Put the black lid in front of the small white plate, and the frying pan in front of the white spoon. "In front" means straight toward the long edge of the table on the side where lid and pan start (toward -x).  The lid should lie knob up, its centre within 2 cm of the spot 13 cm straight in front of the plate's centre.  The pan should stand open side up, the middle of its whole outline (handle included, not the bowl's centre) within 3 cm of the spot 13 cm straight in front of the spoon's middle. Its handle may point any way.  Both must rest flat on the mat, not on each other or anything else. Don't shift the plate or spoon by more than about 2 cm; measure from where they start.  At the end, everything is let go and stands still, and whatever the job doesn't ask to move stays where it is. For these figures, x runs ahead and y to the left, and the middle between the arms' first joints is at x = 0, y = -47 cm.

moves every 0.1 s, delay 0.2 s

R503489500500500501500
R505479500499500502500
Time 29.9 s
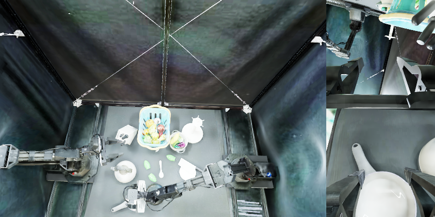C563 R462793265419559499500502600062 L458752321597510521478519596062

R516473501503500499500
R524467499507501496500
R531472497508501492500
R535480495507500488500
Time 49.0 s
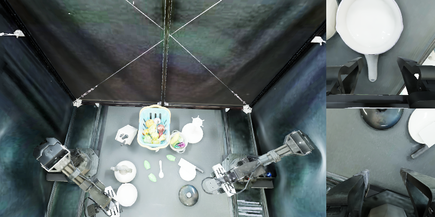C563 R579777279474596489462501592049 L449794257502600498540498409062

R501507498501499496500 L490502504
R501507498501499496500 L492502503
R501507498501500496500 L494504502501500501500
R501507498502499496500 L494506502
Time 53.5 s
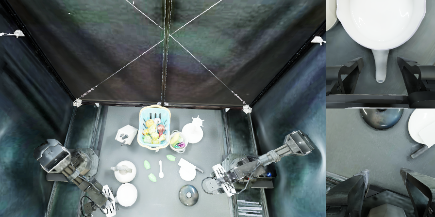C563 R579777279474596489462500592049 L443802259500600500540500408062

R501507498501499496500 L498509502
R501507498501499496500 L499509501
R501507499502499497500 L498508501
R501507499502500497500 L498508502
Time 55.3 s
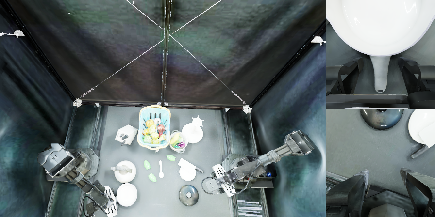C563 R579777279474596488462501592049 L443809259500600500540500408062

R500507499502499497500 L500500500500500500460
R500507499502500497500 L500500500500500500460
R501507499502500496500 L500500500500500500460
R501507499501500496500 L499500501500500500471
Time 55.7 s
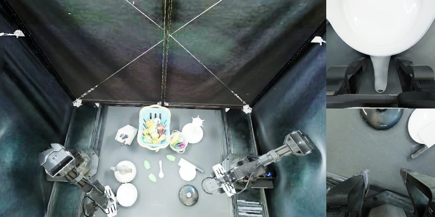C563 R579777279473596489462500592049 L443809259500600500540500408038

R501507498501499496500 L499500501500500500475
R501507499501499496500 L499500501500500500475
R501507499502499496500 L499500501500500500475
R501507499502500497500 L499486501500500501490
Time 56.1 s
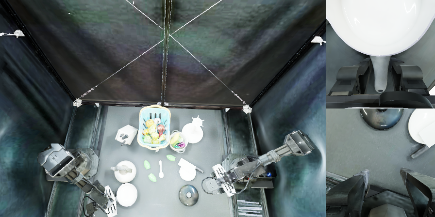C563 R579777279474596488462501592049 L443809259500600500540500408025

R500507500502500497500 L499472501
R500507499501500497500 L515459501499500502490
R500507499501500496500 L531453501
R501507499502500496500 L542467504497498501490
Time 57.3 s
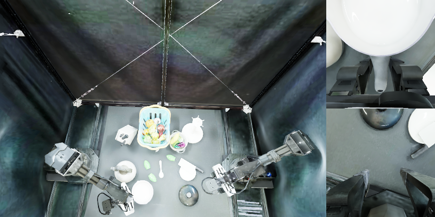C563 R579777279474596488461501592049 L467795262494600499539502408025

R500507499502500497500 L538495503498499500490
R500507499502500496500 L544495505
R501507499502500496500 L535495505
R501507499502500496500 L532498505499499500490
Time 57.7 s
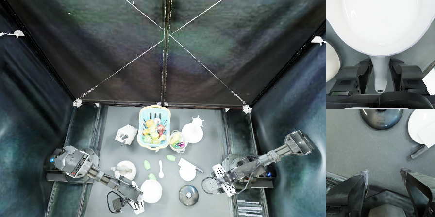C563 R579777279473596489462500592049 L478795263493600499539502408025

R501507499501500496500 L532501503
R501507499501500497500 L532502504498499500490
R501507499501500497500 L529500504
R500507498502499497500 L522498504
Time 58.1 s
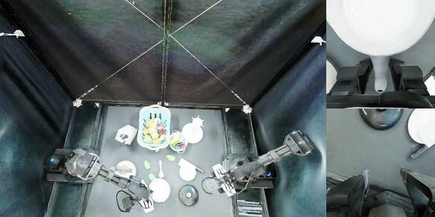C563 R579777279474596489462501592049 L489797264491600498539502408025

R501507499502500496500 L515499502
R501507499502500496500 L510502501
R501507499502499496500 L508502501
R501507499502499496500 L508501501
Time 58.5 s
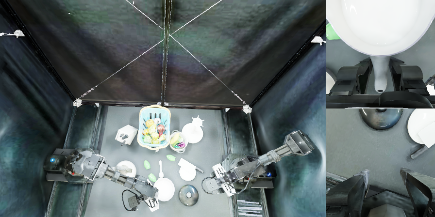C563 R579776279473596489462500592049 L494800265490599498540502408025

R500507498501499496500 L508500501
R500507498501500496500 L507500501
R500507499501500497500 L506501501
R500507499502500497500 L506500501
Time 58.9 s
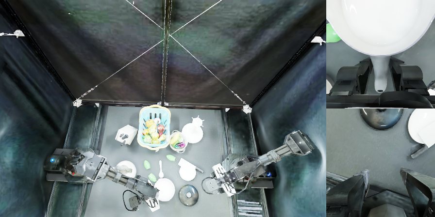C563 R579777279474596488462501592049 L494803265490599498540502408025

R500507499502500497500 L505498502
R501507499502500496500 L504496502
R501507499502499496500 L503495502
R501507499502499496500 L503495502
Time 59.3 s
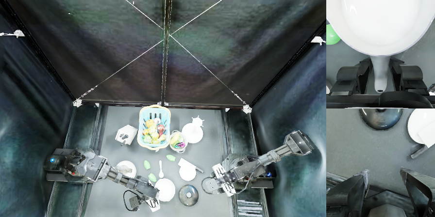C563 R579777279473596489462500593049 L495804265491600498540502408025

R501507499501499496500 L503495502
R500507499501500496500 L503495502
R501507499502500496500 L503495502
R501507499502500497500 L503495502
R500507499502500497500 L503496502
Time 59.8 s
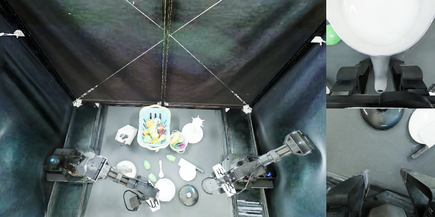C563 R579777279474596488461501592049 L495804265491600497540501408025

R500507499501500497500 L502496500
R501507498501499496500 L502496499
R501507498501499496500 L502496499
R501507499502499496500 L502495499
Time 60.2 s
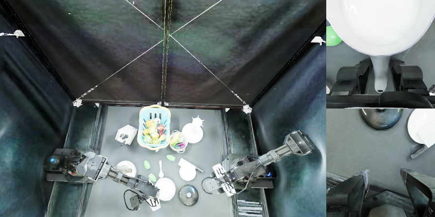C563 R579777279473596489462500593049 L495804266491600497541501409025

R501507499502500496500 L502496499
R500507499502500496500 L502496499
R500507499502500497500 L502496499
R500507500502500497500 L502496499
R500506499501500497500 L502496499
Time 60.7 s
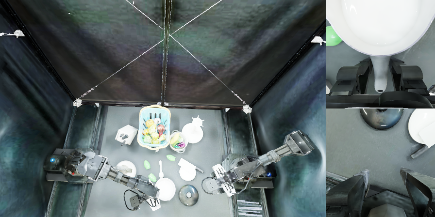C563 R579777279474596489462501592049 L495804266491600497541501409025

R501507499501499496500 L502496499
R501507499501499496500 L502496499
R501507499502500497500 L502496499
R501507499502500496500 L502496499
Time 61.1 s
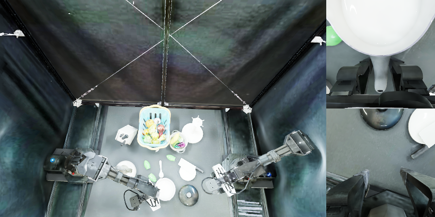C563 R579777279474596488461501592049 L495804266491600497541501409025

R500507499502500497500 L502496499
R500506498501500497500 L502496499
R501507499501500496500 L501496499
R501507498501499496500 L502499499
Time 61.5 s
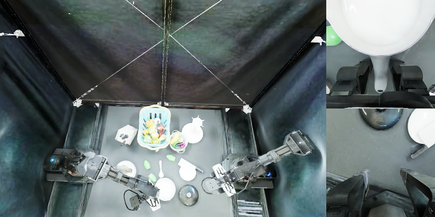C563 R579777279473596489462500592049 L495804266491600497541501409025

R501507499502500497500 L501501499
R501507499502500497500 L501504500
R501507499502500496500 L500504500
R501507498501499496500 L500506500
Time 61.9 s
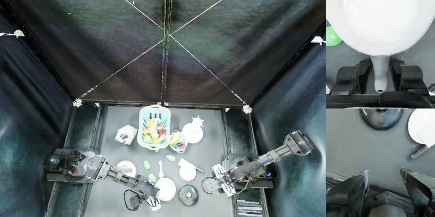C563 R579777279473596489462500593049 L496803266492600497541500409025

R501507498501499496500 L499507500
R501507499502499497500 L498509500
R500507499502499497500 L497510501
R501507499502499496500 L496512501
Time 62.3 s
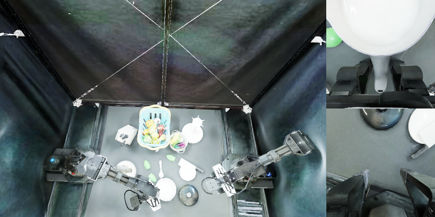C563 R579777279474596488462501593049 L497803265493600496541499409025

R501507499501500496500 L496513501
R501507499501500496500 L495514501
R501507499502500497500 L495514502501500503490
R500507499502499497500 L495514501501501503490
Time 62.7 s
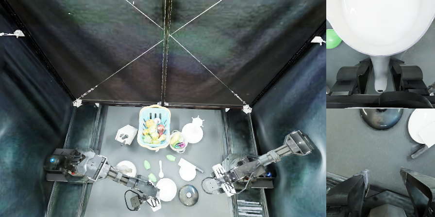C563 R579777279474596488462501593049 L497804265494600496541499409025

R500507499502499497500 L494515501501501503490
R501507499501499496500 L495514502
R501507499502499496500 L494514501
R501507499502500496500 L495514501
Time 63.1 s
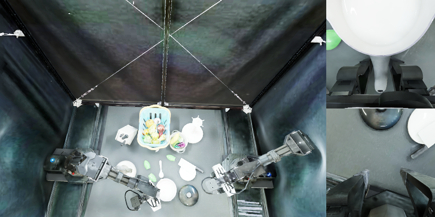C563 R579777279473596489462500593049 L497805265494600496540499408025

R501507499502500497500 L495515501
R501507499501500496500 L495515501
R501507498501499496500 L494514501
R501507499501500496500 L494514501
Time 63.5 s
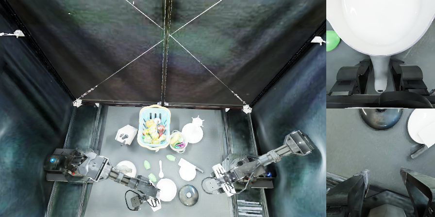C563 R579777279473596489462500593049 L497807265494600496540499408025

R500507499502500497500 L494514502
R500506499502500497500 L500500500500500500490
R500507499502499497500 L500500500
R501507499501499496500
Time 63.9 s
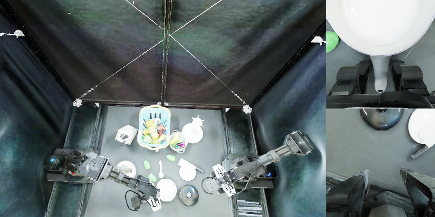C563 R579777279474596488462501592049 L497808265494600496540498408025

R501507499501499496500
R501507499502500497500
R501507500502500496500
R500507499502500496500 L500501500500500500506
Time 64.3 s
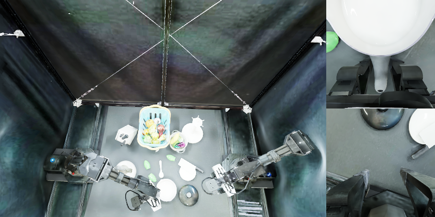C563 R579777279474596488461501592049 L497808265494600496540498408025

R501507499502500496500
R501507499501500496500 L500501500500500500514
R501507499501500497500
R500506499501500497500 L499501500500500500519
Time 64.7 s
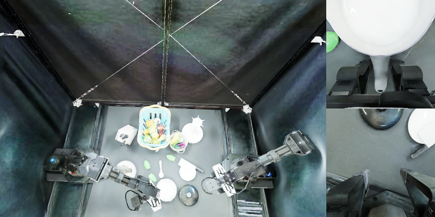C563 R579777279474596489462500592049 L498808265494600496540498408027

R501507499502499497500 L500500500500500500511
R501507499502500496500 L500498500500500500506
R501507499502500496500 L500495500
R501507499502500496500 L500482500
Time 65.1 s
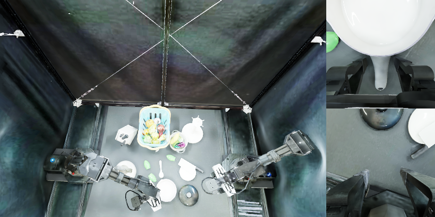C563 R579777279473596489462501592049 L498808265494600496540498408047

R500506499501499497500 L500469500
R500506499501499497500 L495452500
R500507498501500496500 L489443501
R500507499502500497500 L478454502
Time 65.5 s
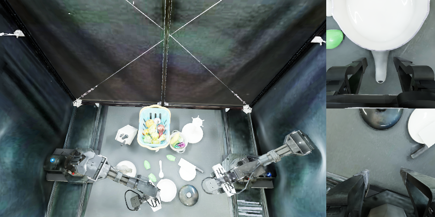C563 R579777279474596489462501592049 L497801265494600496540498408048

R501507499502500497500 L468469503
R500507499502500497500 L460482503
R501507498501499496500 L470492500
R501507498501499496500 L469495500
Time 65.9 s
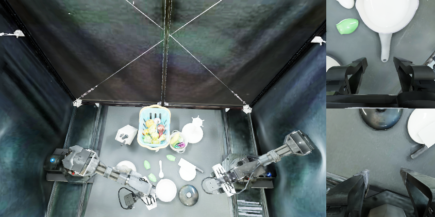C563 R579777279473596489462500593049 L490785267495600495540497409048

R501507499501500496500 L464496502
R501507499502500496500 L458493502
R501507499502500496500 L469497500
R501507499502500496500 L468498501
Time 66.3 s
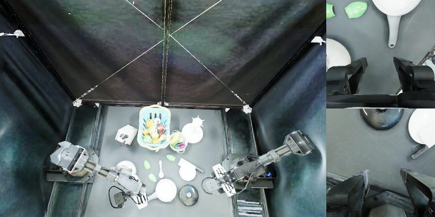C563 R579777279473596488462501592049 L479781268495600495540497409048

R500507499502500497500 L464498502
R500506498501499497500 L462496503
R500506499501499497500 L469499501
R501507499501500496500 L474500501
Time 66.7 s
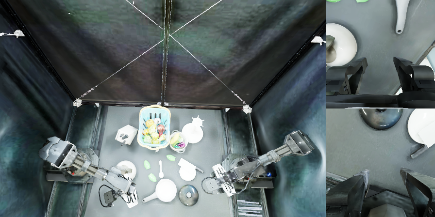C563 R579777279473596489462500593049 L469778269496600495540497409048

R501507499502500496500 L476502501
R501507499502500496500 L478503501
R500507499502500497500 L481504501
R500506499502500497500 L484504501
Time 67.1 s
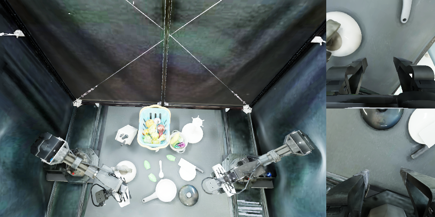C563 R579777279474596488462501592049 L461775269497600494540496409048

R500507499501499496500 L487505501
R501507498501499496500 L487505501501500503500
R501507499501500496500 L488505500
R501507499502500497500 L487506500501500503500
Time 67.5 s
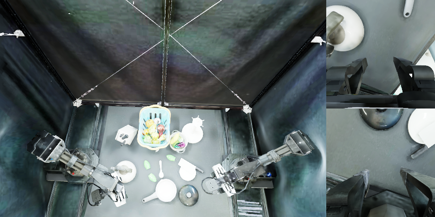C563 R579777279474596488462501592049 L457774270497600494540496408048

R501507499502500496500 L488506500502500503500
R500507499502500496500 L490507500502500503500
R501507499502500496500 L493508500502500503500
R500506499501500497500 L495508500
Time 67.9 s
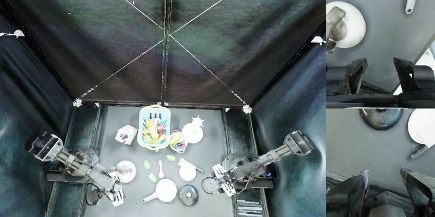C563 R579777279474596489462500592049 L455773270497600494540496409048

R500506499501500497500 L495508500
R500506498501500497500 L496508500
R500507498502499497500 L496508500
R501507499502499497500 L496508500
R501507499501500496500 L496508500
R501507499501500496500 L496508500
R501507499502500496500 L496507500
